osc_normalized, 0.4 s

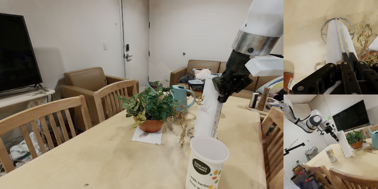R 543 7 254, 25 -12 -96, 45 89 1, 8. Camera 359 493 443, 75 -55 -36, -60 -80 -1

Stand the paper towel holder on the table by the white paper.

[0.341, -0.296, -0.007, 0.000, 0.000, 0.000, 0.99]
